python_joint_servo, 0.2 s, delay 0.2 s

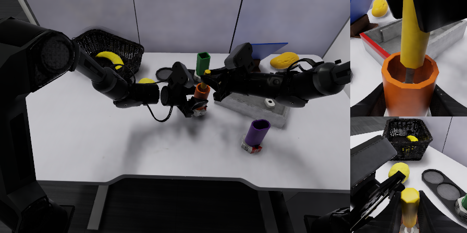R joints 22 102 -42 -53 -48 26, 355 -47 165, 53 81 -27, 84 -54 3, 16. L joints -26 119 -53 53 -49 -16, 363 -37 78, 38 -85 -38, -92 -37 -8, 42. Camera -93 16 536, 63 4 -77, 5 -100 -1
right.servo_j([0.376, 1.781, -0.729, -0.925, -0.829, 0.459])
right.gripper.move(0.016)
left.servo_j([-0.460, 2.085, -0.922, 0.929, -0.862, -0.273])
left.gripper.move(0.042)

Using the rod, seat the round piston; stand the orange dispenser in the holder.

right.servo_j([0.358, 1.605, -0.769, -1.128, -0.716, 0.728])
right.gripper.move(0.000)
left.servo_j([-0.461, 2.083, -0.924, 0.933, -0.880, -0.274])
left.gripper.move(0.000)
